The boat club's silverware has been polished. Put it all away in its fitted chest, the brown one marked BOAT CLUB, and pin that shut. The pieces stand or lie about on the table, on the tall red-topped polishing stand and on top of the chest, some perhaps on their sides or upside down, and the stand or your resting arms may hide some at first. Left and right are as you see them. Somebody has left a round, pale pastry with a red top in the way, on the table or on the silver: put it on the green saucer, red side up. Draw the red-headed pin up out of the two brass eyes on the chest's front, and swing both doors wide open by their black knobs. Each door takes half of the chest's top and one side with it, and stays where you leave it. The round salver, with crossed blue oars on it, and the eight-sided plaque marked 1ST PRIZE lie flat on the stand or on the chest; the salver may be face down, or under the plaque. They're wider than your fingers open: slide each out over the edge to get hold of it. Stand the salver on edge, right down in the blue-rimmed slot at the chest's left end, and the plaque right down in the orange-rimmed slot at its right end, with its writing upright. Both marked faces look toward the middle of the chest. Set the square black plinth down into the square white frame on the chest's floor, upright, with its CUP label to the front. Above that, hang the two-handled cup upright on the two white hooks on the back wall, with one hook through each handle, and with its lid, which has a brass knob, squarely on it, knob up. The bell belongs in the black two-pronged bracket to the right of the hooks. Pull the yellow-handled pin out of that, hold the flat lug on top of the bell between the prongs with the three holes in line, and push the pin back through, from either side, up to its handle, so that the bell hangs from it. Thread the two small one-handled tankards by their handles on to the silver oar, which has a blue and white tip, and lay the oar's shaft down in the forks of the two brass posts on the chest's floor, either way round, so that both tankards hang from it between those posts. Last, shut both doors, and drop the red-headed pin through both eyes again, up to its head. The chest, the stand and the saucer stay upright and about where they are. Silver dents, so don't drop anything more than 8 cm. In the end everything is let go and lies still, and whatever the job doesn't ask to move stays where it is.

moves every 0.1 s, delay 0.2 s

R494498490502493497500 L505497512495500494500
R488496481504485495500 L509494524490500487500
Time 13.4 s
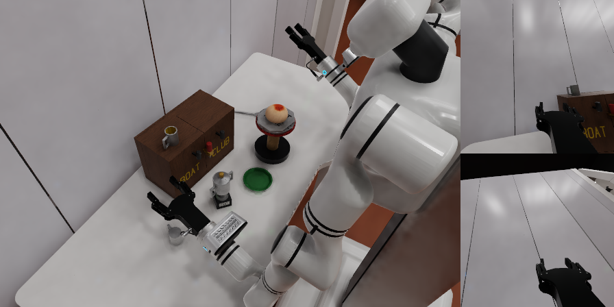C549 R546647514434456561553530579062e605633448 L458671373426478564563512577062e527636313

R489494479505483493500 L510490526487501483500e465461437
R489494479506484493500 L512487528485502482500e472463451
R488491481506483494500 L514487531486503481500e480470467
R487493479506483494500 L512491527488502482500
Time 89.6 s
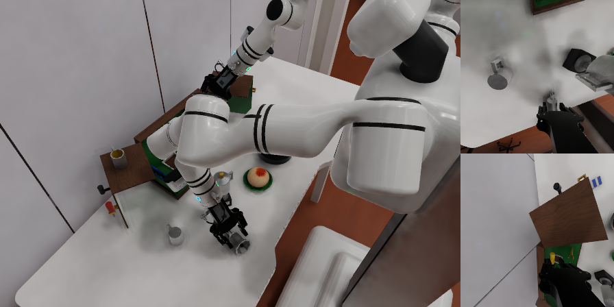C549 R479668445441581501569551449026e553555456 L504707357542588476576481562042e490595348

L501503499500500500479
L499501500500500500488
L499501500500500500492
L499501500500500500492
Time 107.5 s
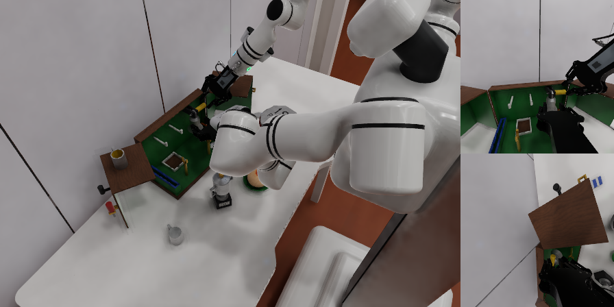C549 R479669445441580499571552452027e554556458 L478681433442537572578500563036e500608355

R505501495505491501489 L499492476492501496500
R505501492508488502489 L508495470489502493500
R504501494506491501493 L503495477491501495500
R505502493505491501500 L503494477491502495500
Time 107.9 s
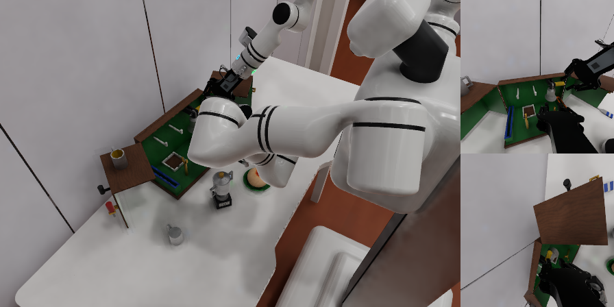C549 R482669441439579497576557471022e555557459 L482679422449553567580501560031e493597351

R506502491507487502500 L510495470489503492500e486468485
R505502493506490501500 L504495476492501495500e490475487
R504501495506491501500 L504495476491501495500
R505501491508488502500 L511496470488503492500
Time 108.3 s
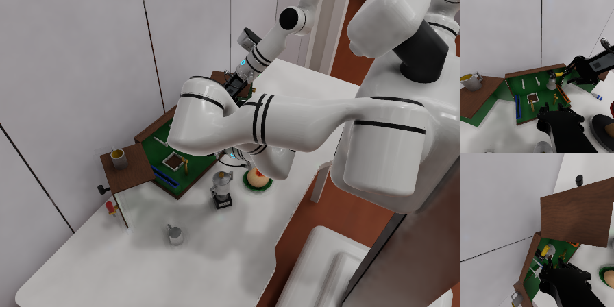C549 R484670438439579494579560487021e555558460 L484678412455565561582502558031e488584347

R505502492506490501500 L505495477492502494500
R505503492506490501500 L504494477492501495500
R506502491507488502500 L510496472489502493500
R506502491505490501500 L507495477491502494500
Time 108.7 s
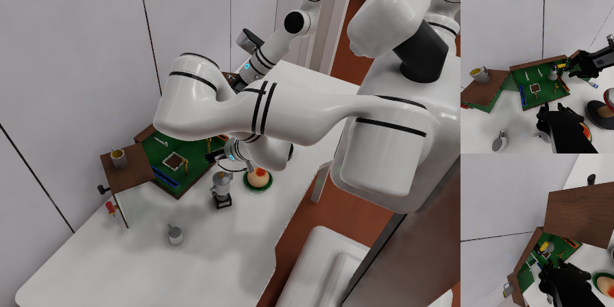C549 R485670436437578493578563505021e555559460 L489677401465578552584501554031e487572344

R504502495505493501500 L504495481493502496500
R503502495505493501500 L506496482494502496500
R504502493504493500500 L506497485495501496500
R503501496503494500500 L504497488495501497500
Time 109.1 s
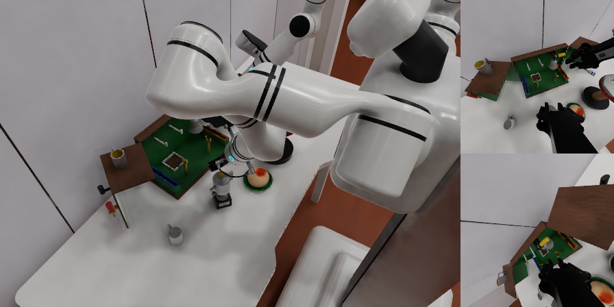C549 R488671433437577490575563520021e554559460 L493676392473586543586501552031e488561342

R502500496502495501500 L504498490496501497500
R502500497502497501500 L503498492497500498500
L502499495
R501501497502496500500 L502499499
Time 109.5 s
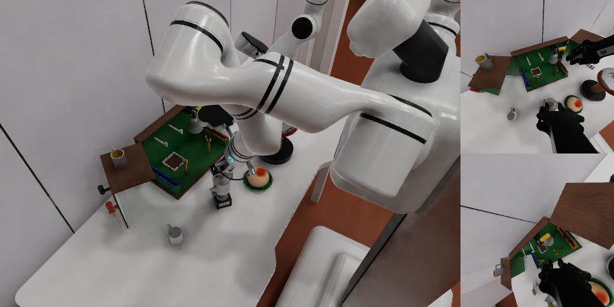C549 R489671431437577489573563527021e554559459 L494675387477589538586501551031e489556341

R503502495504493500500
R504501494505492501500
R504501493505492501500
R502501495503495501500
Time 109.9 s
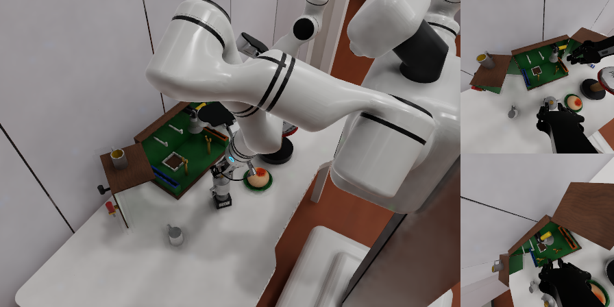C549 R490672430438577488570562536021e554559458 L494675387477590538586501551031e489555341

R500500497
hold
hold
hold
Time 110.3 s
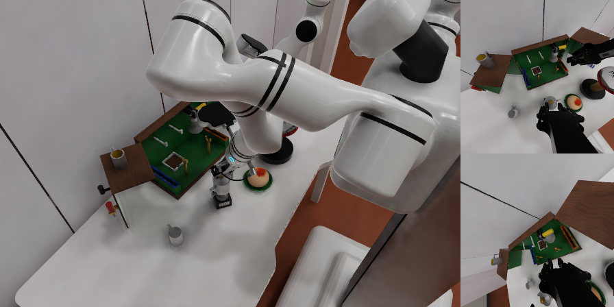C549 R490672429437577487567562541021e553559458 L495675387477590538586501551031e489556341

R504502495504493501500 L498510504
R507503490508486501500 L496520508
R508503488509484501500 L497521508
R506501487510484502500 L499517506
R507502487510484502500 L501509503500501499477
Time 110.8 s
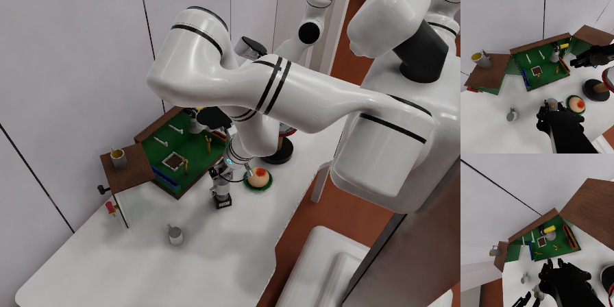C549 R492673426439577484559558556021e552559456 L492680389476590538586501551031e488560343

R507502486509484502500 L502503501500501499477
R505501491507488502500 L500496500500500499487
R503500494504492501500 L499492500500500500495
R502500496503495501500 L500491501500500500495
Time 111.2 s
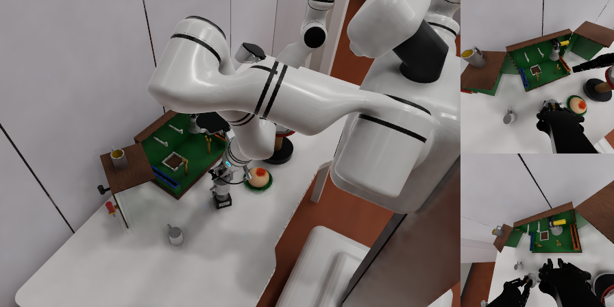C549 R496674421440578481543551574021e550558452 L493682390478590538586500551014e488561344

R502500497503496501500 L500492500500500500495
R502501496502496500500 L499493500
R501500497502496500500 L499493500
R501500498503496501500 L500493500
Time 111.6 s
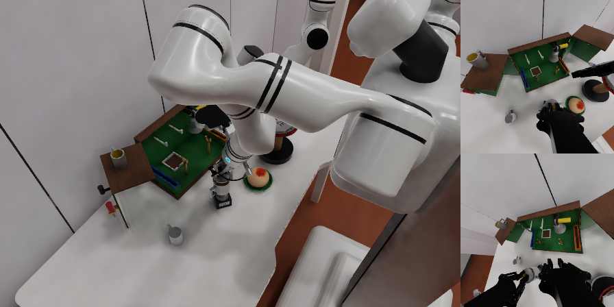C549 R497674419441578480537549579021e550558451 L493678390478590538586500551014e489558343

R501500498502497501500 L500495500
R501500498 L500498500
hold
hold
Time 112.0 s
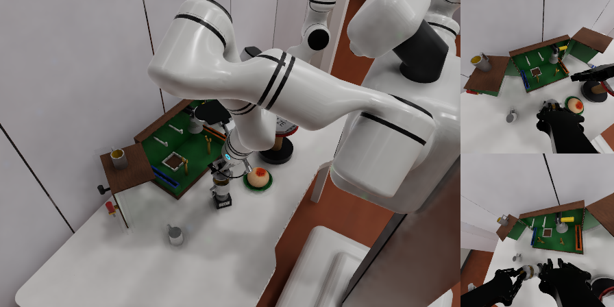C549 R497674419441578480534547581021e549558450 L493676390478590538586500551014e489556341

hold
R502501497503495500500 L489495491502500503490
R504502493506491501500 L478490481503499505490
R505502491506489501500 L472489477503497506490
R505501491506489501500 L475504481503498503490
R505501492506490501500 L478519482502498499490
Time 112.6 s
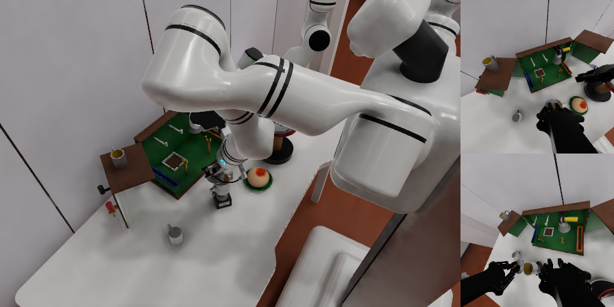C549 R498675417442579478524542588021e548558447 L487673384473587541586503551014e488557334

R505502491506490502500 L480526479502498498490
R503501495504494501500 L489516487
R503501494503493500500 L492519489500498498490
R504501493505491501500 L489526492500499497490
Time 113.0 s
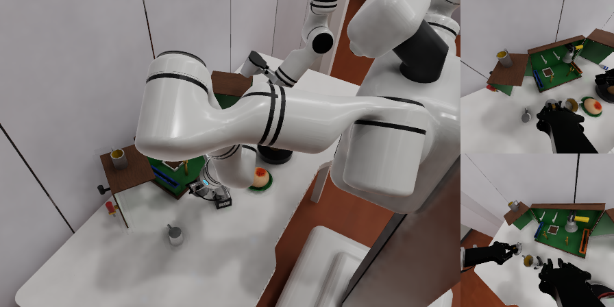C549 R500675414443579478512535593021e547557443 L479681377472586542585501553014e485563323

R505502493506490502500 L488533488500499496490
R503501494504494501500 L495521493500500497490
R503501494504494500500 L502523500497501498490
R504501493505491501500 L503529508496502499490
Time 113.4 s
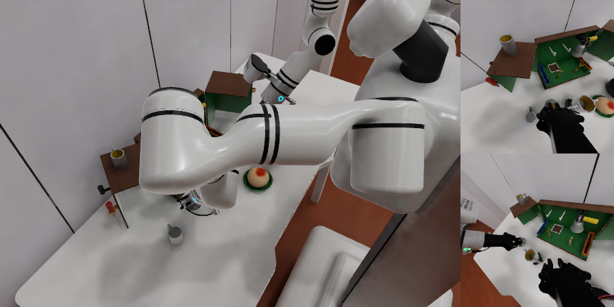C549 R502676412445580476500529596021e546557440 L474691374475587542584498554014e484571320

R505502493505490501500 L506531510496503499490
R503502495504493501500 L506522508497503499490
R504502493506491501500 L504518505
R506502490507488501500 L501517502
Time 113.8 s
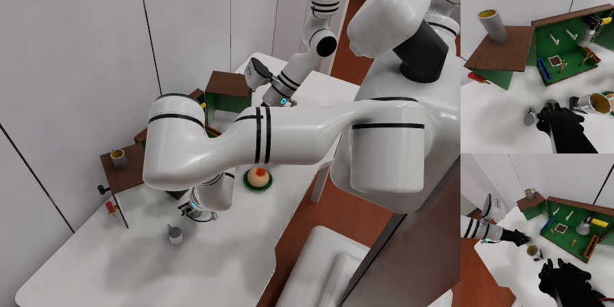C549 R503676409446581475488522597021e546556436 L475701377477590538586500551014e484578326

R505501492505491501500 L503514499
R505501493506491501500 L503508500
R505502492507489501500 L501505501
R504502491506490501500 L500504501
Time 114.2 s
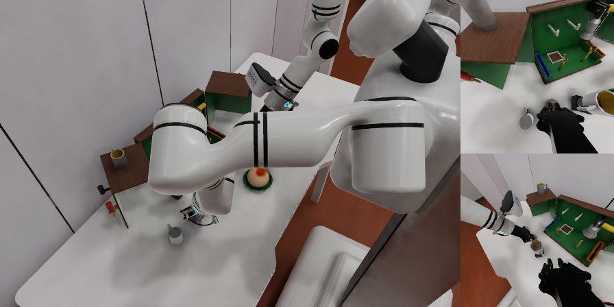C549 R506677406449582475474512596021e545556430 L475706377477590538586500551014e484582327

R503501496503495501500 L501503501
R503501496503495501500
R503501496504493501500
R504501494504492501500
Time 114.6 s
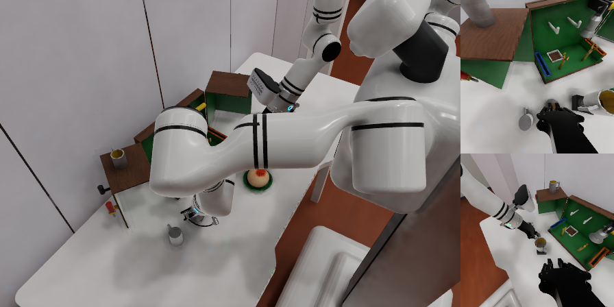C549 R507677404450583475463506593021e545555425 L475707377477590538586500551014e484583327

R504501494504493501500
R503501496503495500500
hold
hold
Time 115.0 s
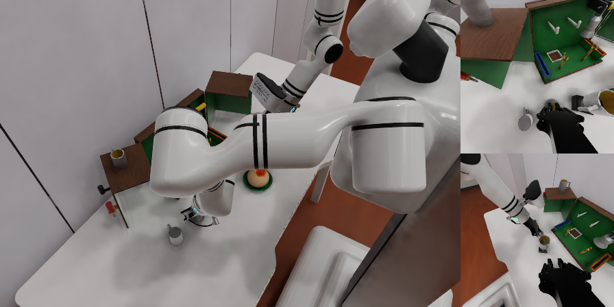C549 R509678402452584475454500589021e545555422 L475707377477590538586500551014e484584327

hold
hold
R490503488502499496500 L500500500500500500517
R482506476505498492500 L500500500500500500517
R481504474505497492500 L500500500500500500513
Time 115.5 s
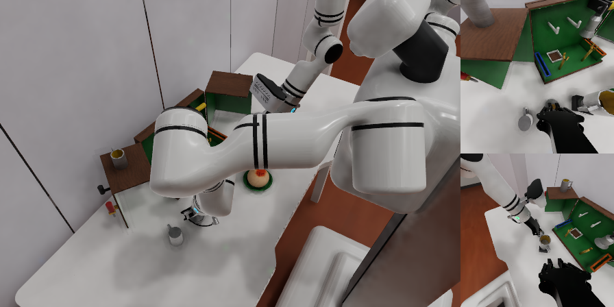C549 R508679400454586476454501589021e545555420 L475707377477590538586500551016e484583327

R485507477505497490500 L502490495
R483508476506498490500 L504480491
R484507477505498491500 L501477491
R496506488503499494500 L507479488503500502500
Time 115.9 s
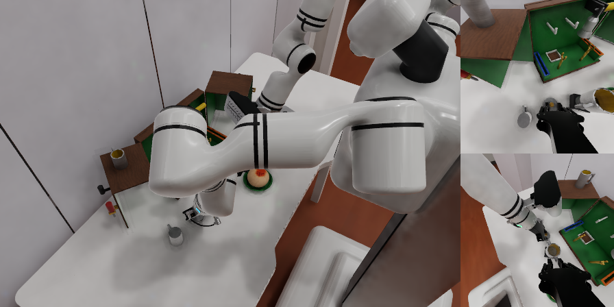C549 R498680389466592481450500587021e546555416 L478704375479590538586499551029e484581324

R503505500 L518480484506500502500
R504503501 L521483479506500502500
L519491486507500506531
L518499493508500508531
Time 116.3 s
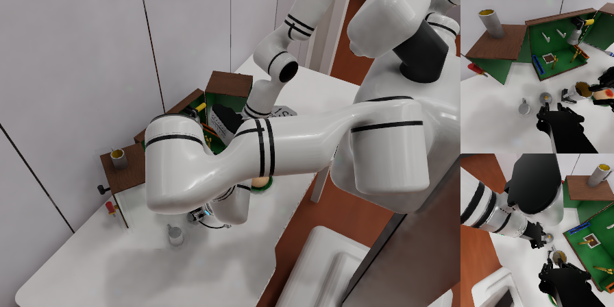C549 R497682386471594483449499586021e545558415 L485696370477586545587498549029e485580315

L521503497507500506519
L513502498504500504500
L511503500502500501500
L510503502502501500500
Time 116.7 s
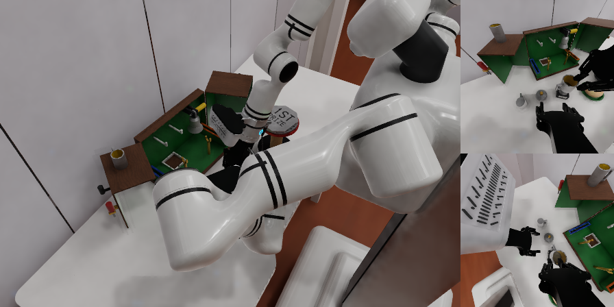C549 R497682386471594483450500586021e545558415 L491696369469579552587502549059e488589305

L510504502
L507503501
L507502501501501500500
L507503501
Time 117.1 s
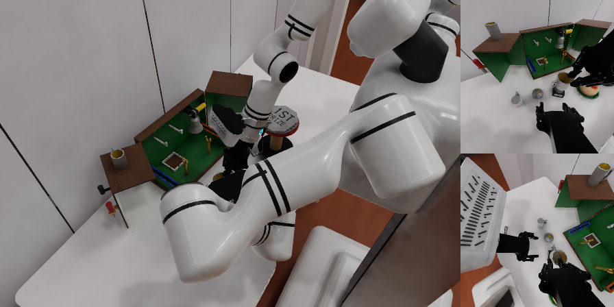C549 R497682386471594483450500586021e545558415 L494697370469578554587501549059e490594304

L506504501501500500500
L505502501
L503501500
hold
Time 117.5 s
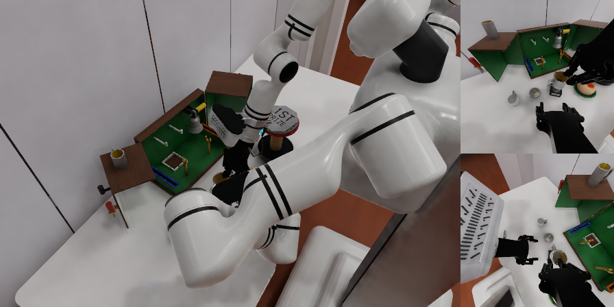C549 R497682386471594483450500586021e545558415 L497698370470577555588500548059e490596304

hold
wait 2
R497511498
R495520497500499500500
R499517499
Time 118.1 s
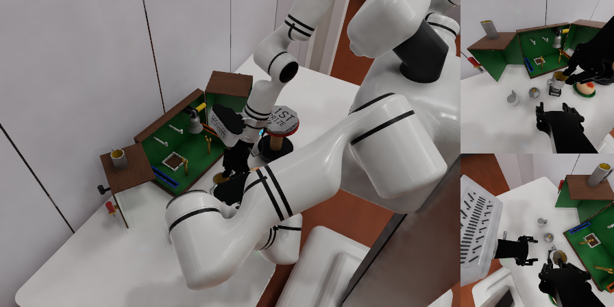C549 R496683385470594483450500586021e545560415 L497698370469577555588500548059e491597304

R500513500
R496513499
R499509500500500500479
R501504502500500500479
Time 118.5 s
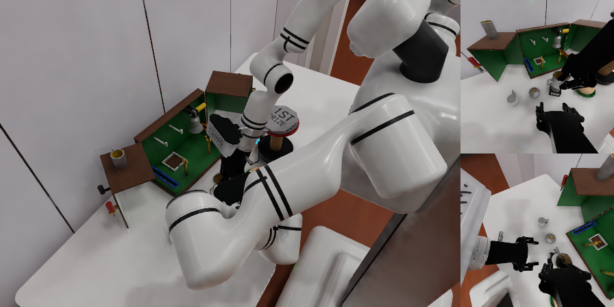C549 R495689384471594483449500586021e544565414 L497698370469577555588500548059e491597304

R499500502500500500491
hold
hold
hold
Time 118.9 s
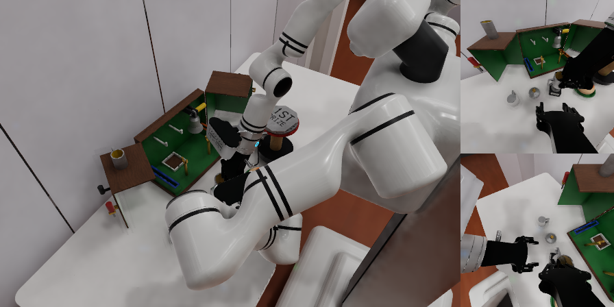C549 R495690384471594483449500586006e544566414 L497698370469577555588500548059e491597304

R500488501
R500475501
R495479499
R494491500
hold
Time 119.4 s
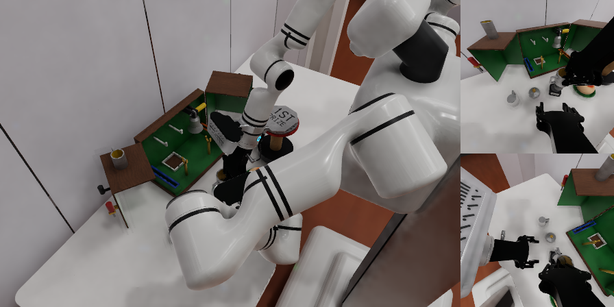C549 R495684384471594483449500586006e544562415 L497698370469577555588500548059e490596304

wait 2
R503498514502498502496 L496500512498503502500
R506497529504497504496 L491500524497505503500
R505496531504497505496 L490497529498504503500
R503494528503497505496 L495500523496505500500
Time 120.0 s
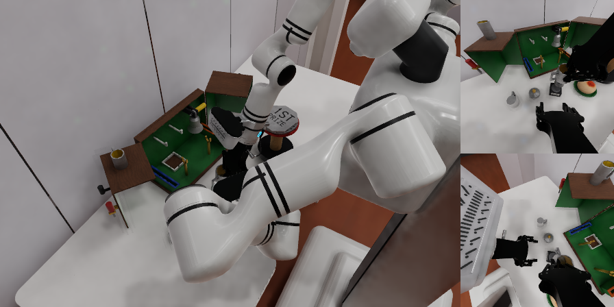C549 R498684391470594485447496585006e545559415 L495698374469578554589503545059e489595309

R505495531504497505496 L498501522495507497500
R504496529504498505496 L498500520495507497500
R505496528504497505496 L500499514495507497500
R505495529504496505496 L502500510496507495500
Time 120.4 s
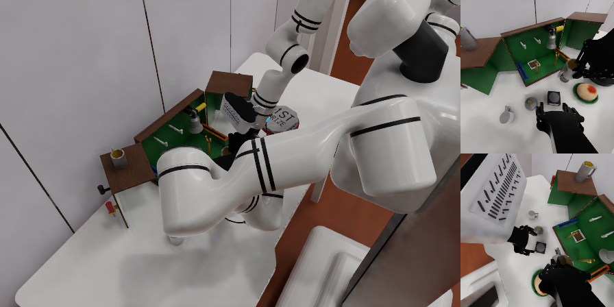C549 R500683404464593489445488583006e546555416 L494699383476583551593504538059e485590320

R505496527503497504496 L501501508496506495500
R501497514501499503496 L499500504498503498500
R502498512501499502496 L500499503
R503499514502498502496
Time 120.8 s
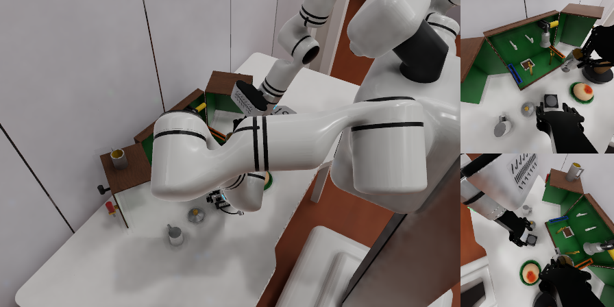C549 R502682414459591492443482580006e546554416 L494699386484586548595500530059e484584326

R503499515502499502496
R502499510502499502496
R503500508
R502500507
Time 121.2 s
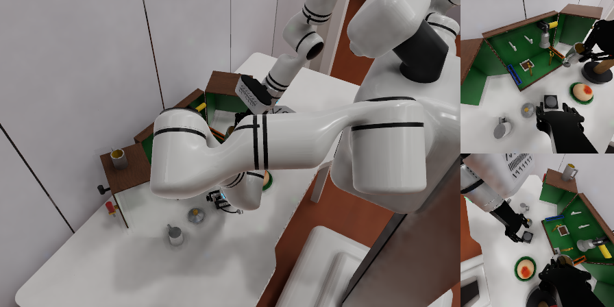C549 R503681420456590493442478578006e546554416 L494699386485586548595500530059e484583327

R501499507501499501496
R501499507
R501500506501499501496
R501500506
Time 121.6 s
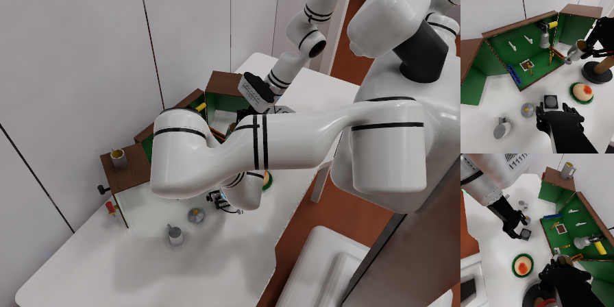C549 R503681422456589494441476577006e546554416 L494699386485586548595500530059e484583326

R501500503
hold
hold
hold
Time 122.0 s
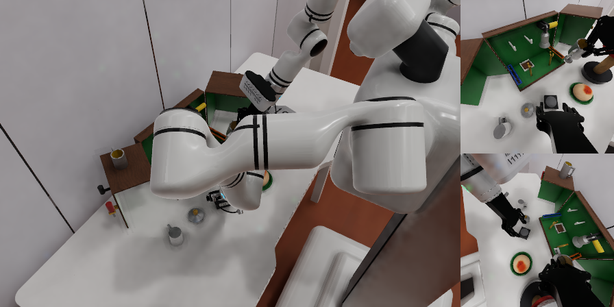C549 R504681424455589494441475577006e546555417 L494699386485586548595500530059e484584327

L499510505500499500500
L497518509500498500500
L502514507
L503511505
L500512506
L501508504499500499477
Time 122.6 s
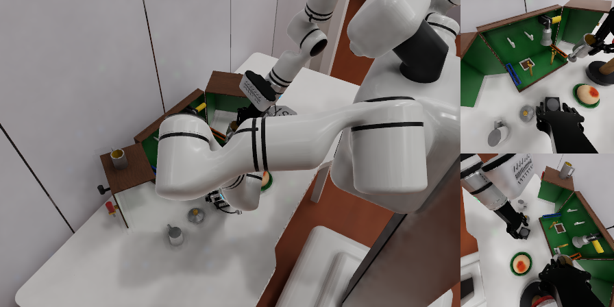C549 R504681424455589494441475577006e546555417 L493705389483586548595501532059e485588329

L503502501499500499477
L500500500500500500486
L500500500500500500493
L500500500500500500493
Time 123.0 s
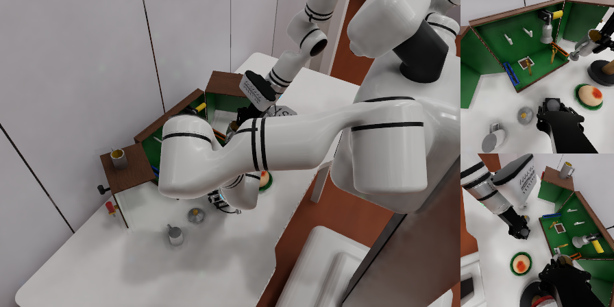C549 R504681424455589494441475577006e546555417 L493706390484587548595500532044e485589331

L500500500500500500493
L500487500
L500475500
L496481501
L495494500
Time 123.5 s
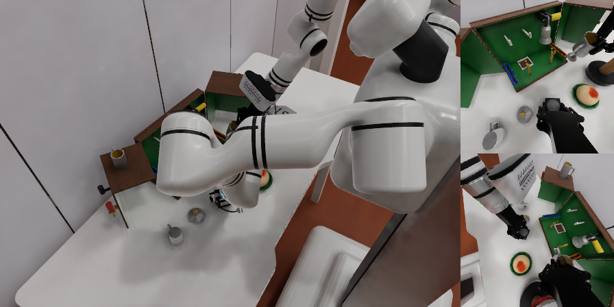C549 R504681424455589494441475577006e546555417 L494702390485587548595499531044e485587331

hold
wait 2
R503501504 L496496513499497500490
R506503508499501498496 L493492527499493500490
R508504509498501497496 L492488538500493500490
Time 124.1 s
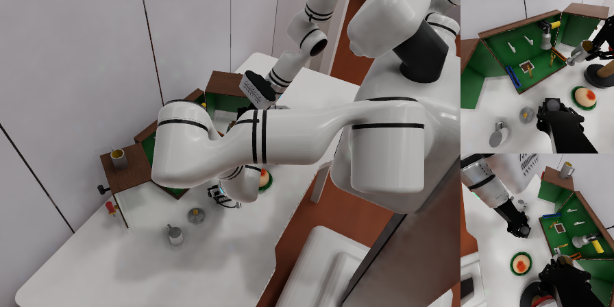C549 R504681424455589494441475577006e546555418 L492700391484587546594500534044e485582335

R504501505 L492490536499493500490
L491490536499492500490
L493491535499492499490
L489492533499490499490
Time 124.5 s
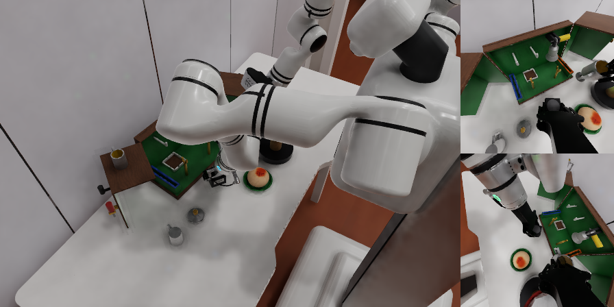C549 R506682427457590493441478578006e545554422 L487696405477588543589501546044e489577349

L484493531500488500490
L486494527500490500490
L483498522501488500490
L477499522501486501490
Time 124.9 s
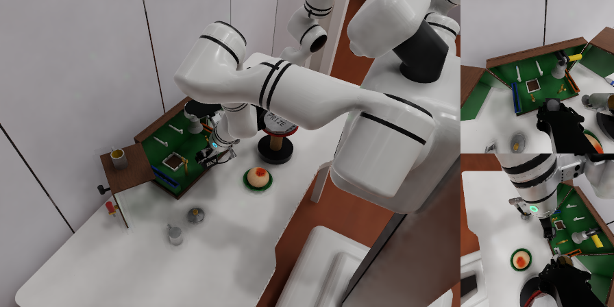C549 R506682427457590493441478578006e545554422 L480693417471588537580501560044e496573362

L484501514501490500490
L485502514502491500490
L476506510501489500490e518509517
L477504511501489500490
